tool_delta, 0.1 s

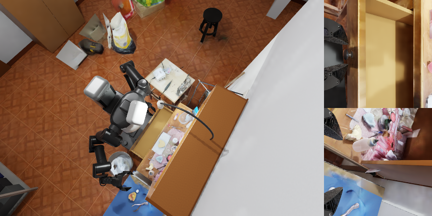R -242 1426 -173, 79 60 -11, -12 -2 -99, 92. L -92 1642 484, 54 76 -37, -56 0 -83, 40. Camera 1705, 0 95 32, 100 0 0

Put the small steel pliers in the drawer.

L500500500500500500502
